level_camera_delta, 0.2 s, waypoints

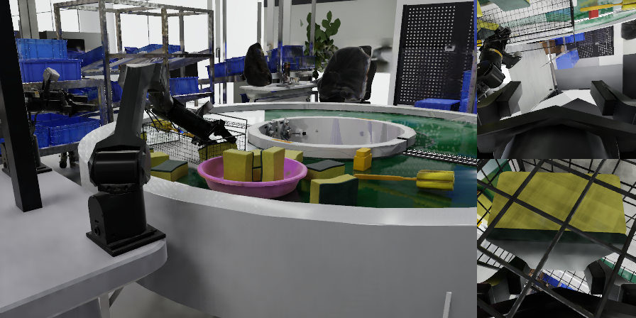R -39 273 1245, 78 56 28, -58 48 66, 57. L -459 151 1247, 83 11 54, -52 -17 84, 85. Camera 327, 0 25 97, 100 0 0

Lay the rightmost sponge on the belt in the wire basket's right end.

R501501497500501500512
